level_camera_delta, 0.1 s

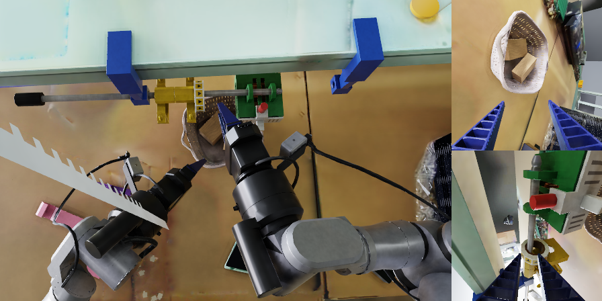R -7 577 215, -28 33 90, 1 94 -34, 27. L -69 763 144, 47 60 65, 48 -79 38, 66. Camera 924, 0 97 24, 100 0 0

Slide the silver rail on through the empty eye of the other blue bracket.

R495505500499502504499 L500500500500500500499
